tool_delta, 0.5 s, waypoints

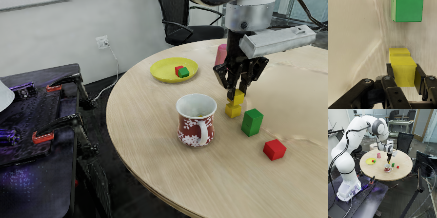R 162 306 442, -1 100 -1, -95 -1 -31, 30. Camera 375, -5 61 79, 100 9 0

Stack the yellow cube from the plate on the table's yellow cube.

R500499510501500498470
